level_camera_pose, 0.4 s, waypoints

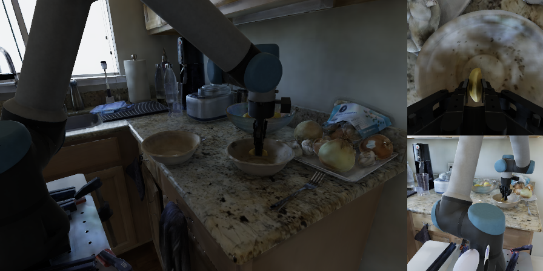R 163 294 629, 0 100 0, -32 0 -95, 18. Camera 350, -1 36 93, 100 4 0
R541573407500600500468500405018

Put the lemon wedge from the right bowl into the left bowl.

R526559411501600500480500402018
